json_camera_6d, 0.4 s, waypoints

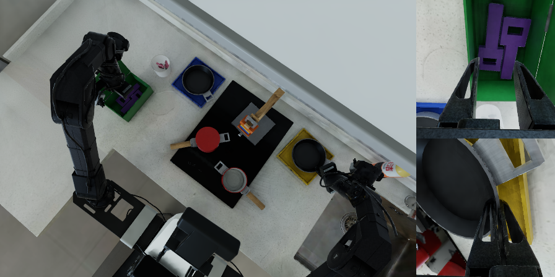R 414 120 854, -18 -26 95, 41 86 31, 3. L -311 -160 813, -12 31 94, -79 -60 10, 31. Camera 900, 0 -17 -99
{"right": {"position": [0.414, 0.120, 0.854], "rotation": [0.896, -0.442, 0.051, 0.406, 0.860, 0.310], "gripper": 0.003}, "left": {"position": [-0.311, -0.160, 0.813], "rotation": [-0.599, 0.736, -0.314, -0.792, -0.603, 0.097], "gripper": 0.031}}

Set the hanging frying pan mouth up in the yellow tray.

{"right": {"position": [0.414, 0.123, 0.862], "rotation": [0.895, -0.443, 0.052, 0.407, 0.859, 0.309], "gripper": 0.000}, "left": {"position": [-0.311, -0.160, 0.815], "rotation": [-0.599, 0.737, -0.313, -0.792, -0.603, 0.097], "gripper": 0.030}}
